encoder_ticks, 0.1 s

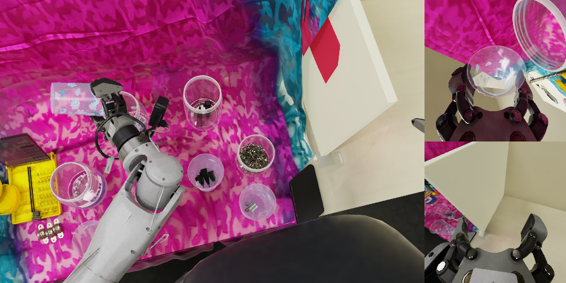R joints -96 -70 148 -118 -13 -48 74, 354 -440 347, 88 39 -28, 40 -92 -2, 121. L joints 60 -71 -43 -94 155 -39 -66, 552 210 245, 90 40 -17, -36 45 -82, 86. Camera 195 36 1046, 25 -6 -97, -23 -97 0
955,1253,3729,704,1903,1502,2887,121,2730,1238,1564,979,3813,1610,1300,86

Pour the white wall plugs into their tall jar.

955,1253,3729,704,1903,1502,2887,121,2717,1230,1594,1007,3845,1594,1284,75
